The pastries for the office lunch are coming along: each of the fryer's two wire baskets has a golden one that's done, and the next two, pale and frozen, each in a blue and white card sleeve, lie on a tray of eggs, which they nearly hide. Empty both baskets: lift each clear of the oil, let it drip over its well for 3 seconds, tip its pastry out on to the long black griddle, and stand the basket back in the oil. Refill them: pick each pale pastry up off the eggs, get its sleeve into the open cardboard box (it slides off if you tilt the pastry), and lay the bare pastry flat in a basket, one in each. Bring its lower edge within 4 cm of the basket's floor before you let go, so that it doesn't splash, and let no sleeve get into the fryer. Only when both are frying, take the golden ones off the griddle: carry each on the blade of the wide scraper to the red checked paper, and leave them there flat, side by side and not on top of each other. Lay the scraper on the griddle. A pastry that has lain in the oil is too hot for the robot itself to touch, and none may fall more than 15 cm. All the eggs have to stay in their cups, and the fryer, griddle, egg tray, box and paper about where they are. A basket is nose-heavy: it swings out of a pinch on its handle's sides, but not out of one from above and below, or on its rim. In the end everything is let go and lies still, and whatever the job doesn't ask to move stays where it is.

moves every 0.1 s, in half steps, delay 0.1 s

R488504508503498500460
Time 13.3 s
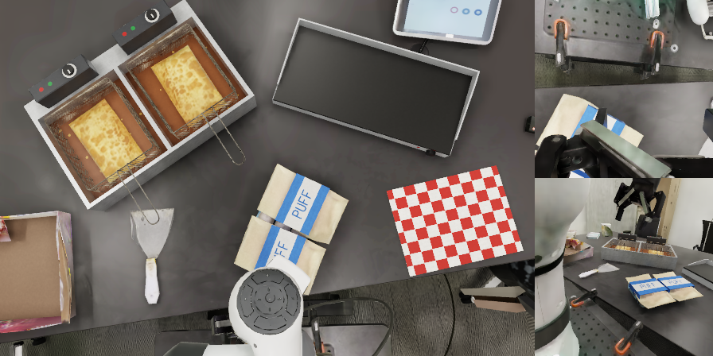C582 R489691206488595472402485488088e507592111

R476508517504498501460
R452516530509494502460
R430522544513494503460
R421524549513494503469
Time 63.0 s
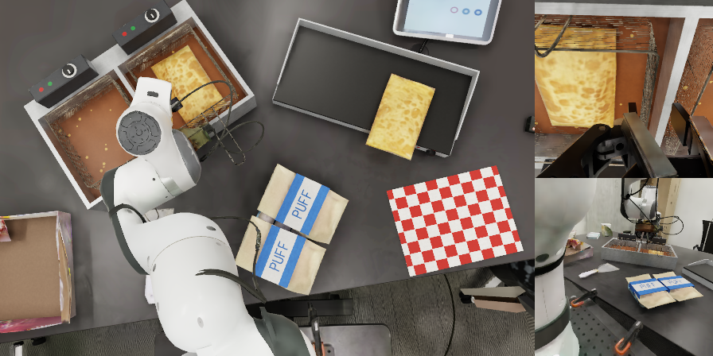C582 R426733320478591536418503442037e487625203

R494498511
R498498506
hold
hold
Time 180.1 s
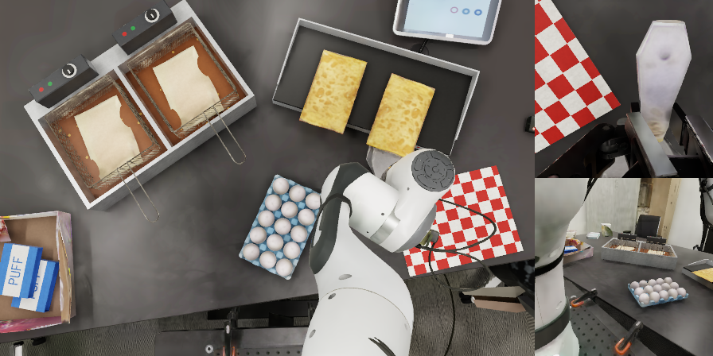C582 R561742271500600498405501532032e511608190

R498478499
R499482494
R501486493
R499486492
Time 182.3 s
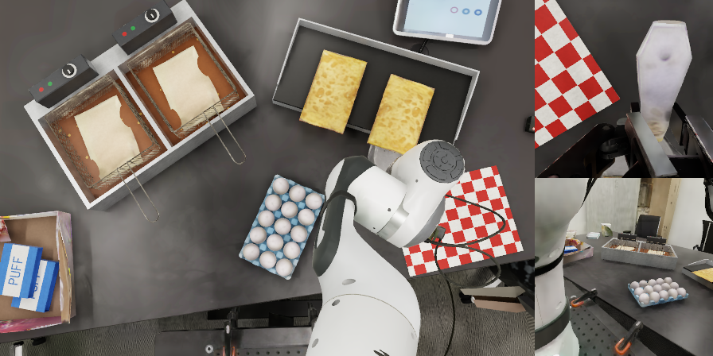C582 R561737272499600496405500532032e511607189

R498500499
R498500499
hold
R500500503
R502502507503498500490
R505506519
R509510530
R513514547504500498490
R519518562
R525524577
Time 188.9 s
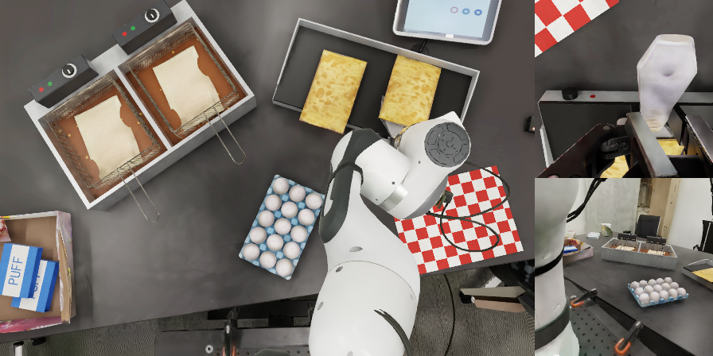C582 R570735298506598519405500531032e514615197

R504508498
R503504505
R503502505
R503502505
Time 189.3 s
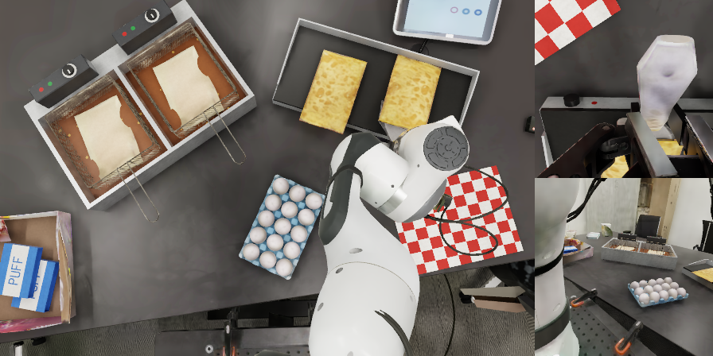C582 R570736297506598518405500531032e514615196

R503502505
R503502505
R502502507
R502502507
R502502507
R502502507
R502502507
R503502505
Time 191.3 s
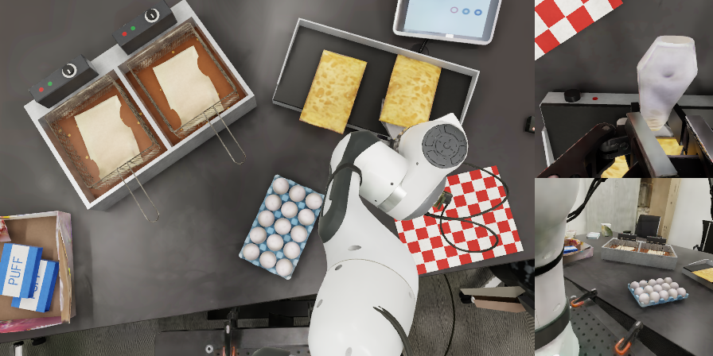C582 R571737298508598519405502531032e514616197

R499538504528498492490
R499538502529498493490
R499534502528496492490
R500530500528496492490
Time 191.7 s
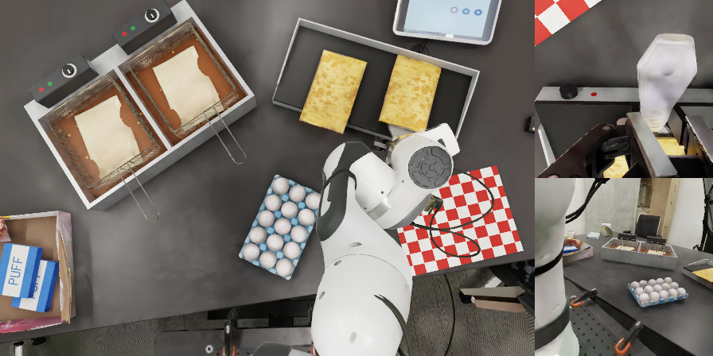C582 R572742301512594531405502532032e516617199

R502528501526496490490
R502524501525498492490
R503522503523498491490
R503520503522498492490
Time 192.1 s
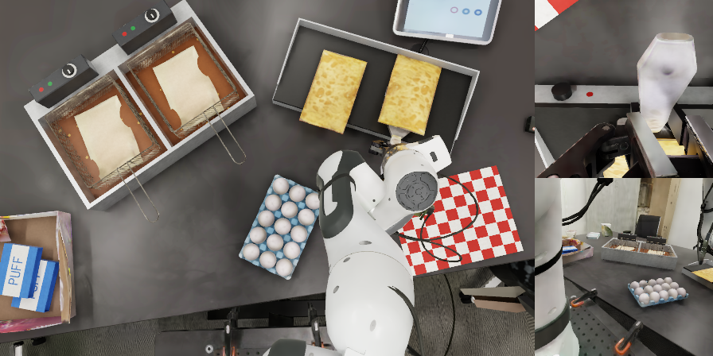C582 R572748302515590542405501532032e521620200

R503518503520498491490
R503512500516498493490
R503510500515498491490
R503508500512498492490
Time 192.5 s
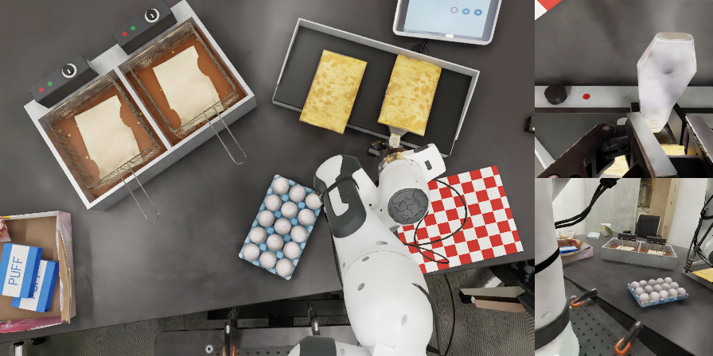C582 R572752304517585550405500532032e529624200

R502506501512498492490
R503504500512496492490
R503502500509496492490
R503500497506496492490
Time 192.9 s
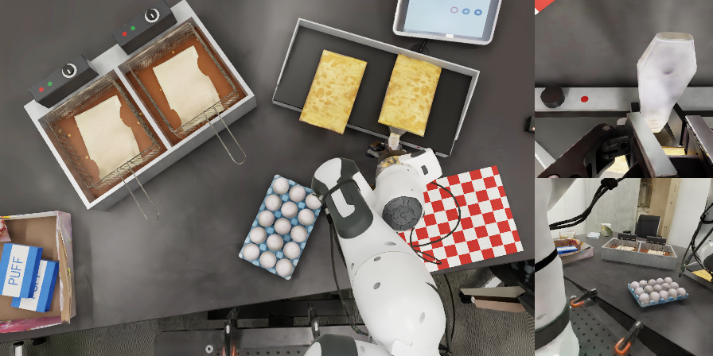C582 R573754305519582554406500533032e534627200

R501498496504496493490
R499498494502496494490
R499498494502496494490
R501500493502496494490
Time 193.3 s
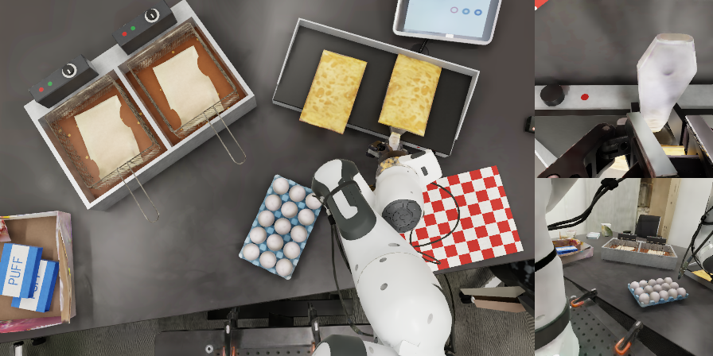C582 R573754305519581556406500533032e536628199

R501500493502496494490
R499500492501496496490
R499500492
R498500490
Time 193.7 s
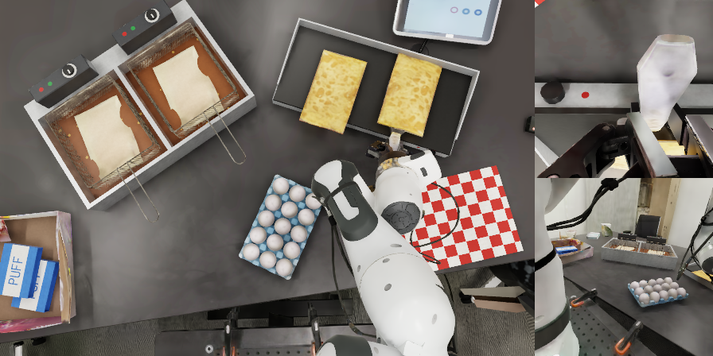C582 R573753305520580557405501532032e537629199

R496500492
R496500492
R496500492
R498500493
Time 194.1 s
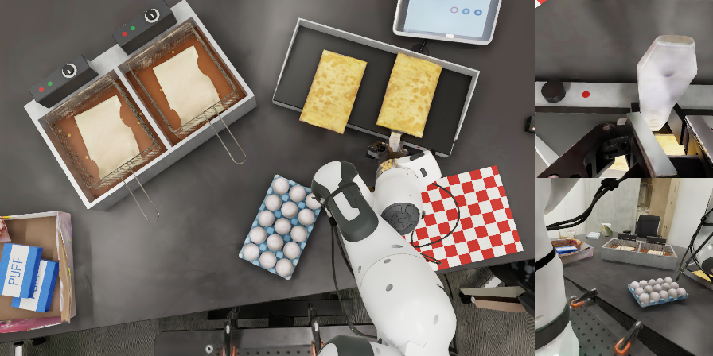C582 R573753305520580557405502531032e537629199

R497500495
R497500495
R497500495
R497500495497500500525
R497500495497500500525
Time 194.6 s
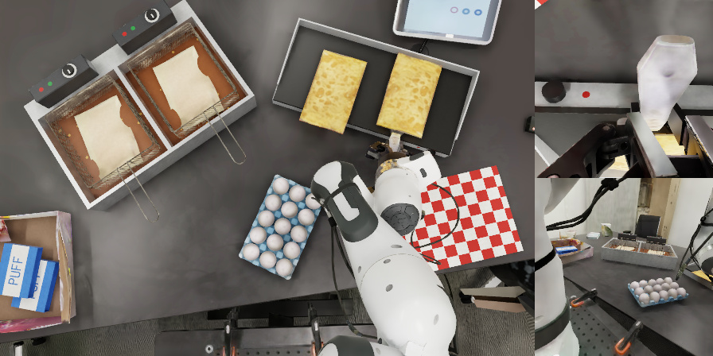C582 R573753305520580557405502531032e537629199

R497500495497500500525
R498496499500500500518
R503490505501500498509
R504486508
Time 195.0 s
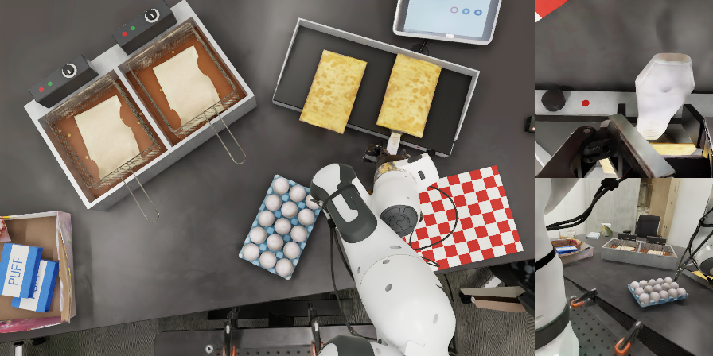C582 R572755303520580556405502531056e537629199

R504488508
R501494506
R500498503
hold
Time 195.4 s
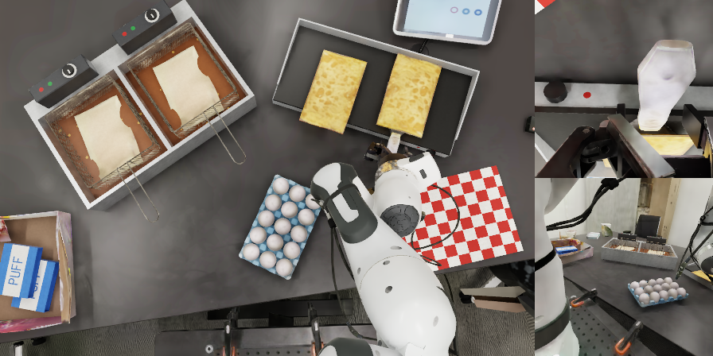C582 R573753304520580557405502531057e537628199

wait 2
R500496500
R500488500
R497470497500502503500
R497452495
R487436481497510513500
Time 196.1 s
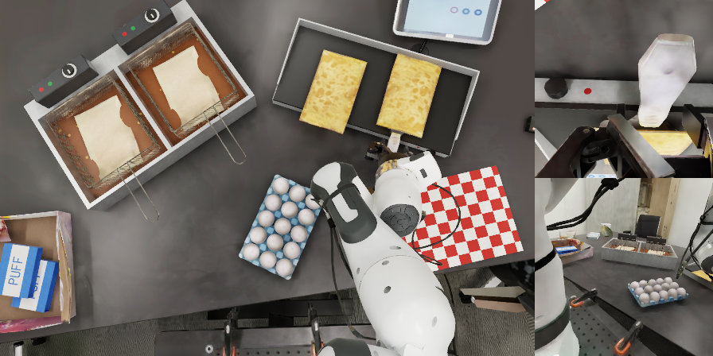C582 R573751305521579557405503531057e536627198

R480428468496518520500
R470424455495528532500
R462422446495532537500
R460428441496534543500
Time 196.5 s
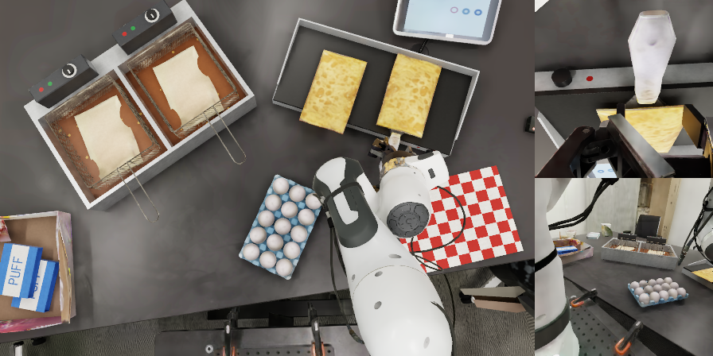C582 R572742302518582555408494539057e531619194

R463434441499534546500
R473446447500530547500
R480456455504526549500
R493470468508520550500
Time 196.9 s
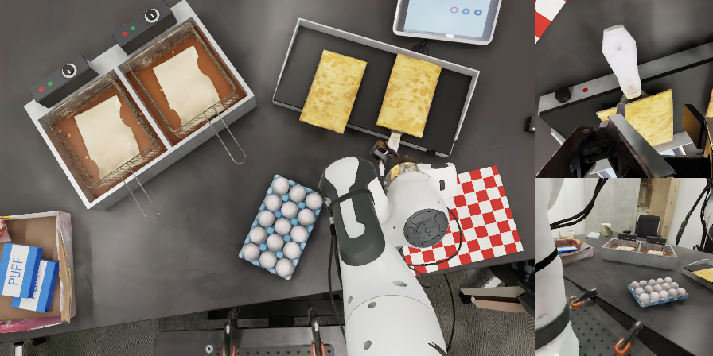C582 R567733296508585552418476552057e527609186

R502478481512516551500
R512488495517510552500
R519492508521506551500
R524494517526504550500
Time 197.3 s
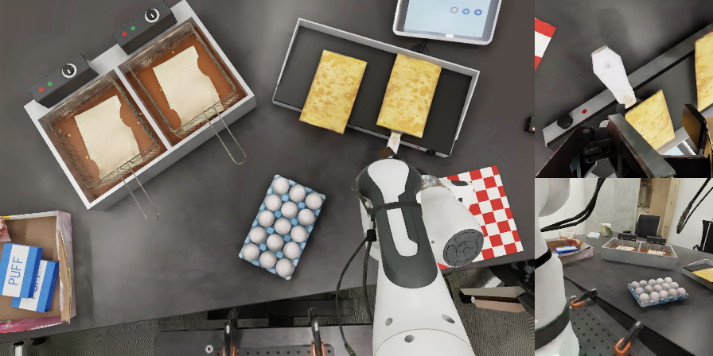C582 R567730292494583555431457558057e532606180

R528498526529506550500
R529506524530508548500
R530512520533512548500
R530514511536516545500
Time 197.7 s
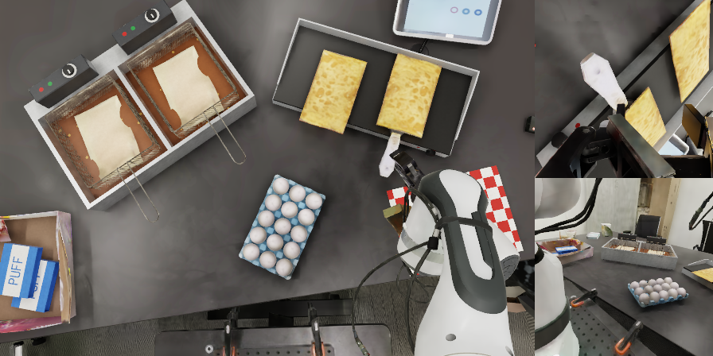C582 R569729290474572565448433553057e541608175

R529514503537518543500
R526516493537522540500
R525516482538526539500
R520518470538528536500
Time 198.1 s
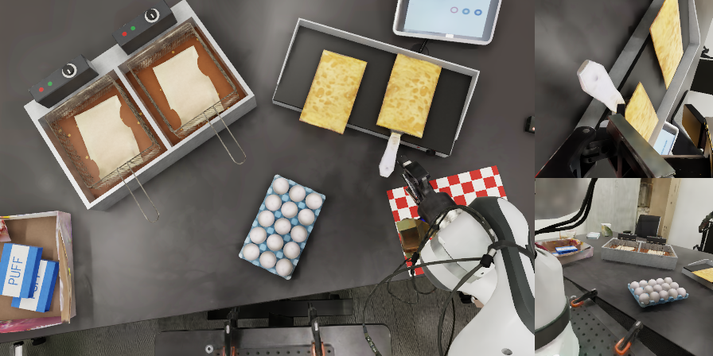C582 R572732288467554578469416545057e551612171

R515518460538530536500
R513518456536530535500
R512518453536532535500
R511524465532528531500
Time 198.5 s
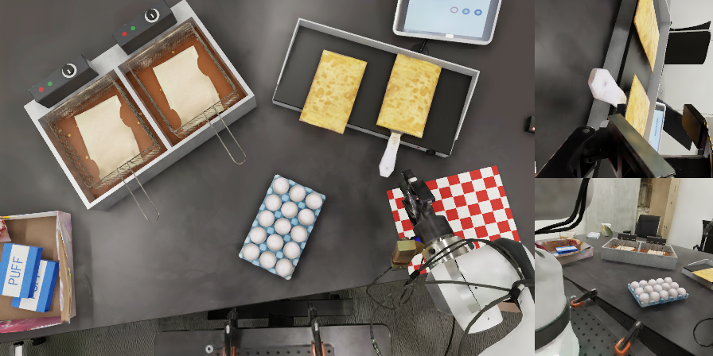C582 R573735281471534589491406533057e559617165

R509530476527524524500
R509524492519516515500
R508524506512510510500
R509522515509506505500
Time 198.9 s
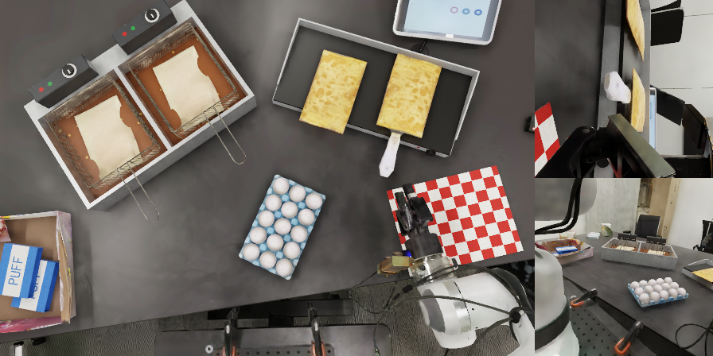C582 R573740276477522595504403523057e565622161

R510520519507506504500
R515520520506506502500
R516520521506506502500
R516518521506504502500
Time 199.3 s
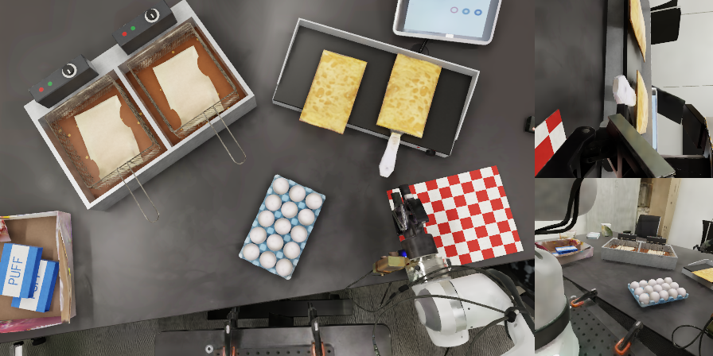C582 R572743276478520595506403522057e568625161

R516520521504504501500
R516522521
R515520520
R513516519
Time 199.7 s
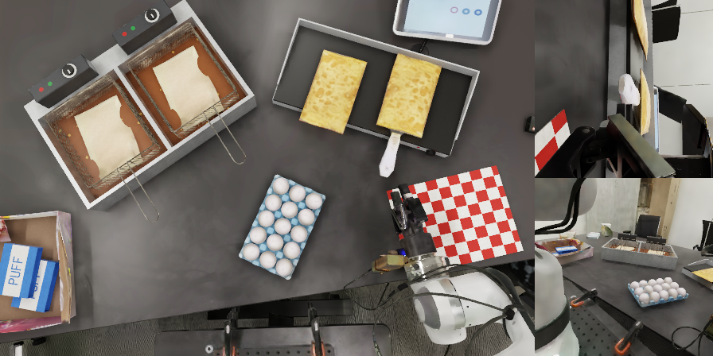C582 R572745277478520596507403521057e569627162

R513512519
R514508517
R516506515
R514506514
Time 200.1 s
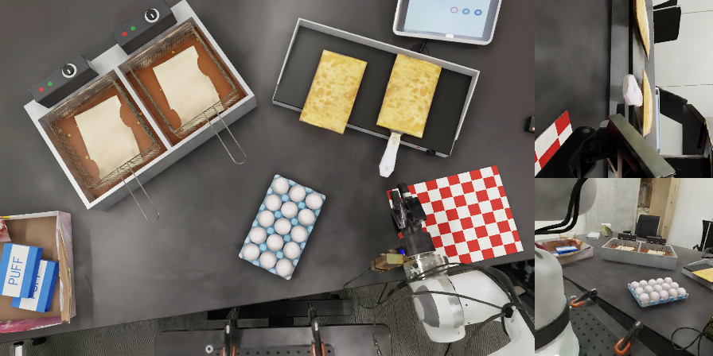C582 R572746277478519596506403521057e569628162

R514506514
R513508513
R508506509
R503504505
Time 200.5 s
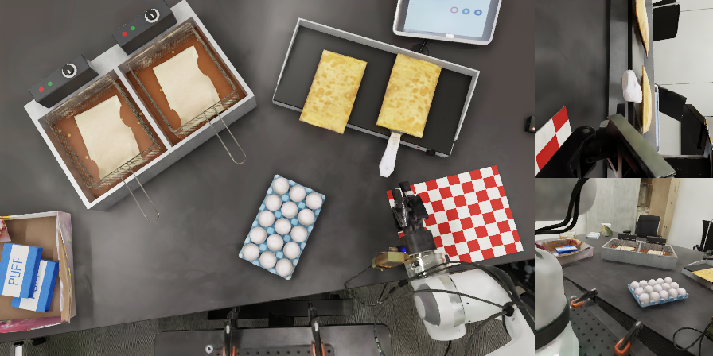C582 R574746279479519596507402520057e570630163

hold
hold
R500496500
R498496499
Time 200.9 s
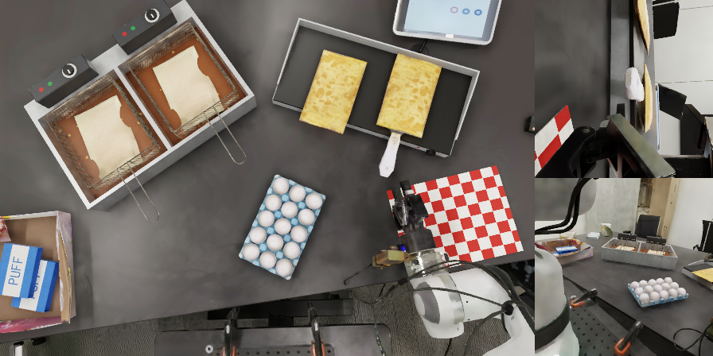C582 R574747279480518596507402520057e571631163

R498496499
R498496499
R498496499
R498496499
R498496499
R498496499
R498496499
R498496499
R498496499
R498496499
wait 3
R498500496
R498502496
R498502496
R498500496
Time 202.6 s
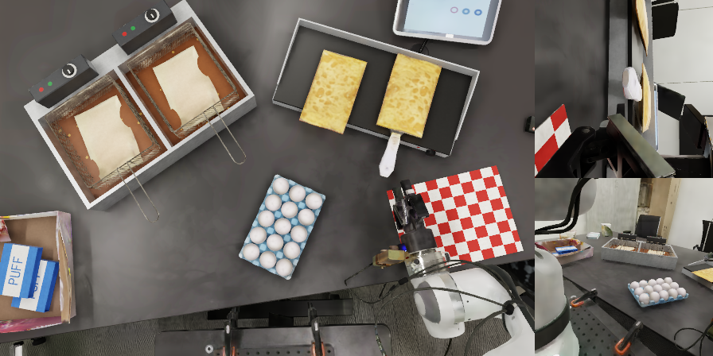C582 R574746279480518596507402520057e570631163

hold
hold
hold
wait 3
R501504506500500500512
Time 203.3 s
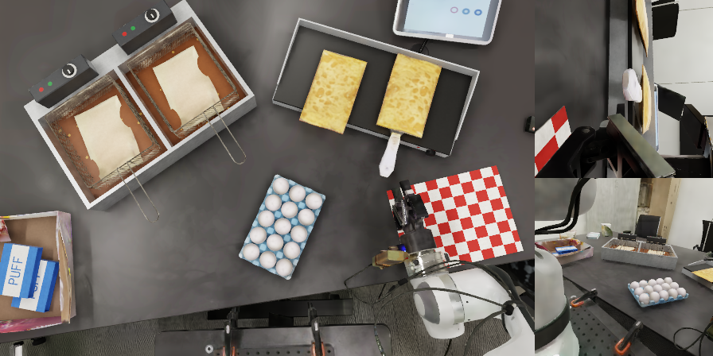C582 R574746279479518596507402520057e570630163

R500506510500500500512
R497514526500500500510
R493522541
R489526558
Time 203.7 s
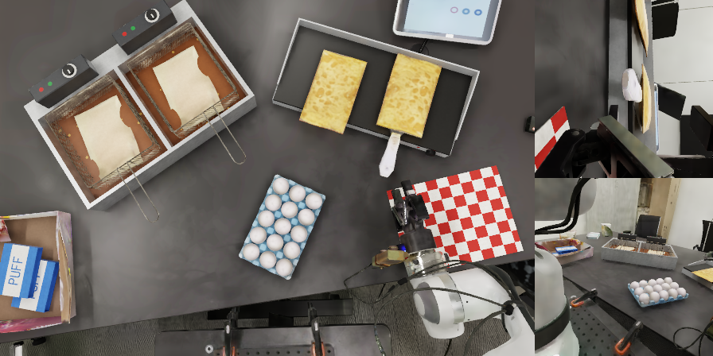C582 R574746280480518596507402520069e570630164

R489534571
R491538578
R493540582
R497540580
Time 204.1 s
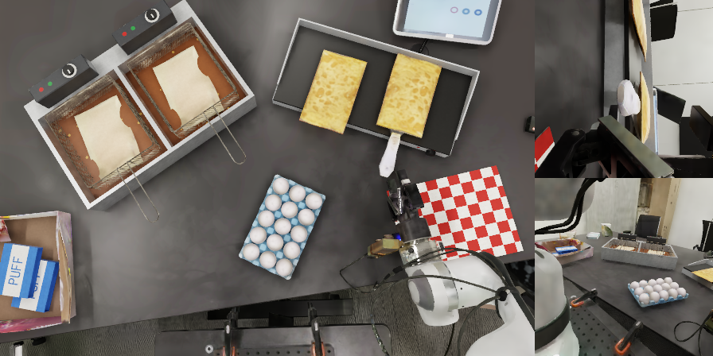C582 R571746287479517596507402519069e569632168

R498538578
R500536572
R501534568
R504532555
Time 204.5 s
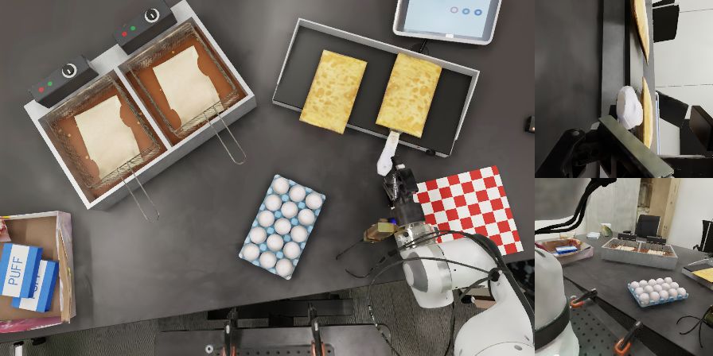C582 R569748295479517596507402519069e568636173

R506530546
R509528533
R510526526
R509524520499502502482
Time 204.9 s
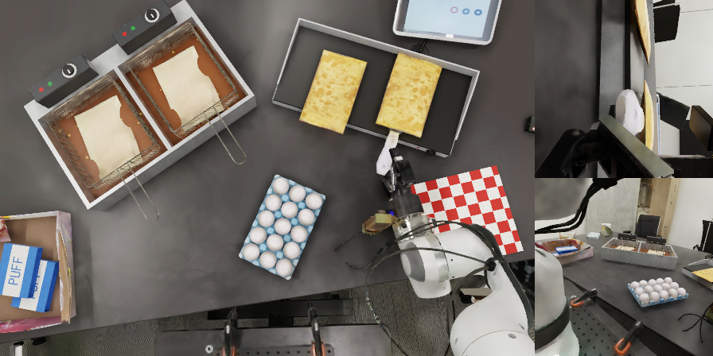C582 R568748300479517596507402519069e568638176

R509520518499502502482
R506512515499502502484
R503500513500502500493
R501490508500500500480
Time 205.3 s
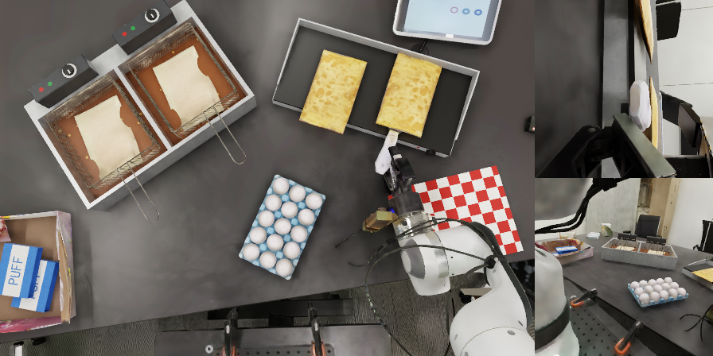C582 R569750301479518596507402519050e568640176

R499482507498500499480
R501478506498500499480
R500474503498500499489
R500474500
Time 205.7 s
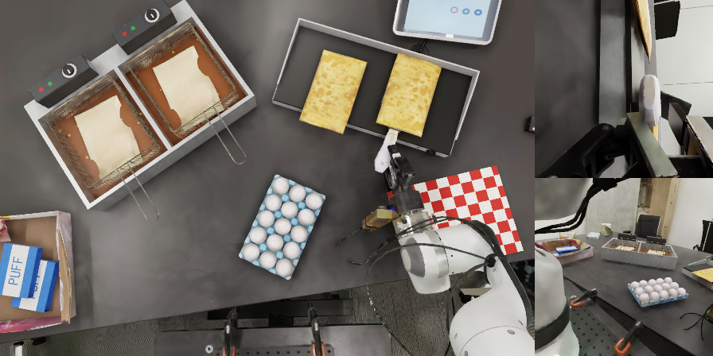C582 R569749302480517596508402519031e568640177

R500474497
R499480494498500499471
R498484493498500499470
R496486492498500499472
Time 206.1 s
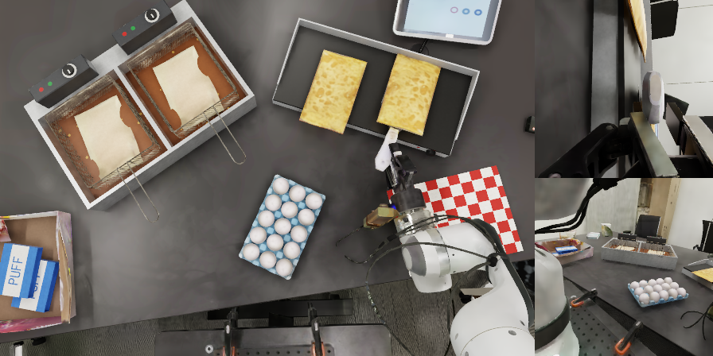C582 R570747303480517597507402519023e568639177

R496488492498498499482
R495490491498498499486
R495494491497498500486
R493496489497498500486
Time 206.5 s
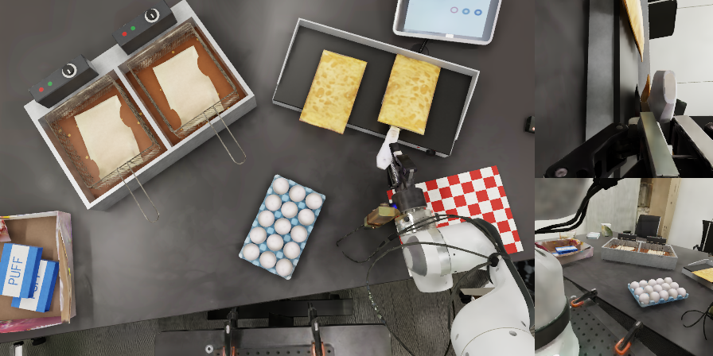C582 R570746303480517597507402518015e568638176

R493500489
R495502491
R496504492
R498504496
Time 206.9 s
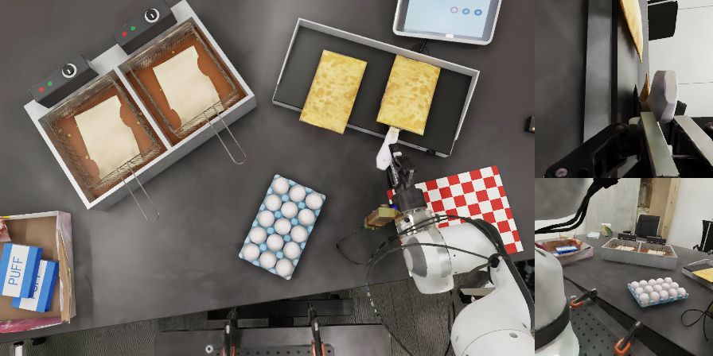C582 R569745303480517596507402519014e567636176

R500506497
R500506497
R500506497
R500506497
R500506497
R500506500
R500506500
R500506500
R500506500
R500506500
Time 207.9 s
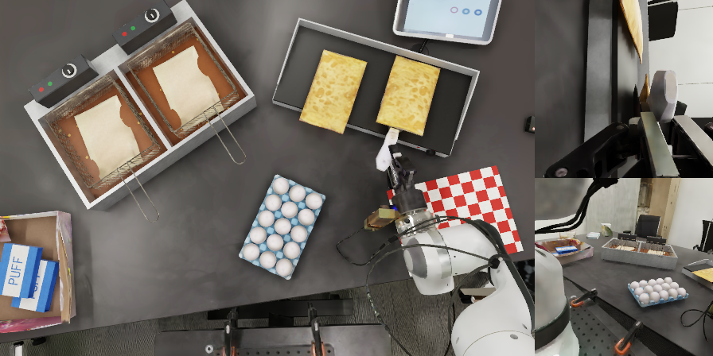C582 R569745302479517596507402519014e567636176

R500506500
R498502499
R498498499502500501490
R498488496506500502490
R498480493510502503490
R496466486513502503490
R494454485517502501490
R496448486517500498490
